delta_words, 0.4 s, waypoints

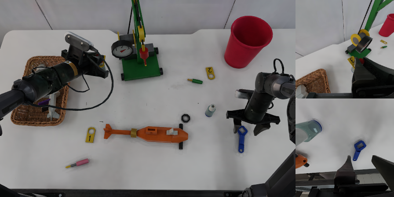R 331 799 251, -3 94 -33, 99 -2 -14, 62. L -177 645 458, 40 56 73, 87 1 -49, 15. Camera 853, -1 90 43, 100 2 0

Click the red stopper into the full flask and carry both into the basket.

R right 3 up 4 near 9 tipnear 8 cw 5 tipleft 3 open 1 L left 169 down 8 away 35 tipaway 2 ccw 13 tipright 2 close 15
